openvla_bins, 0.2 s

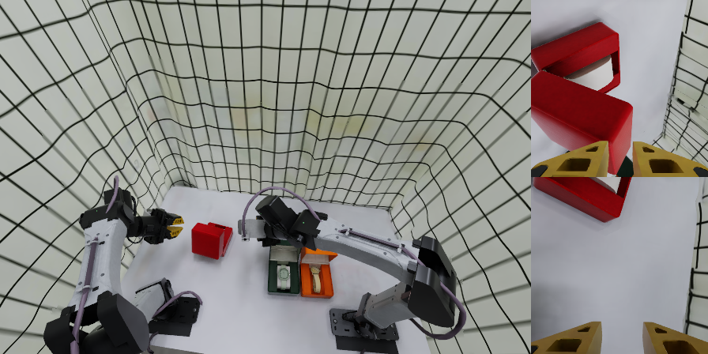R -21 169 698, -47 18 86, -5 -98 18, 22. L -281 157 680, 53 17 83, 22 -97 6, 12. Camera 793, 2 -66 -75

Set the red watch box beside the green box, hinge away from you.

146 119 132 118 138 138 109 130 126 126 116 118 133 83
